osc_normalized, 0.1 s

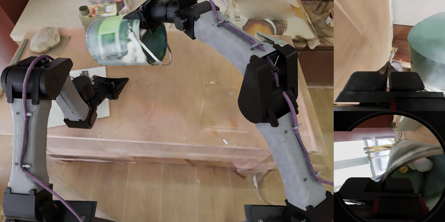R 535 136 338, 51 79 -34, -14 -31 -94, 6. L 490 189 93, 89 -40 -23, 22 -8 97, 0. Camera -28 3 759, 49 2 -87, 2 -100 -1

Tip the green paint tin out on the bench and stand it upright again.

[0.000, 0.004, -0.001, 0.000, 0.000, 0.000, 1.00, 0.000, 0.000, 0.000, 0.000, 0.000, 0.000, 1.00]
